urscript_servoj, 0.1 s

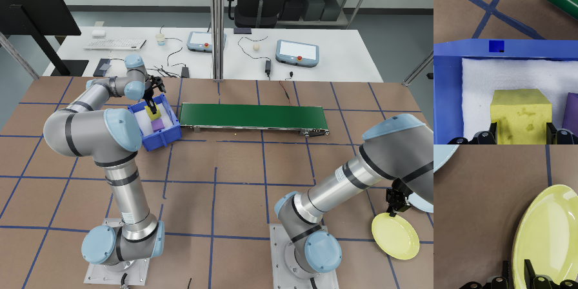R joints 26 -64 110 -111 -122 42, 187 -781 28, -63 11 -77, -75 13 64, 20. L joints -81 -121 -85 -64 89 67, 683 345 99, 0 0 -100, -85 -53 0, 50. Camera -93 -31 1028, 52 2 -85, 3 -100 -1
servoj([0.4529, -1.1252, 1.9155, -1.9323, -2.1230, 0.7409]) # right
rq_move(197) # right
servoj([-1.4102, -2.1052, -1.4859, -1.1238, 1.5558, 1.1745]) # left
rq_move(109) # left

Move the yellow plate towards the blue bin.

servoj([0.4469, -1.1169, 1.9190, -1.9405, -2.1221, 0.7326]) # right
rq_move(221) # right
servoj([-1.4114, -2.0781, -1.4627, -1.1713, 1.5558, 1.1734]) # left
rq_move(227) # left
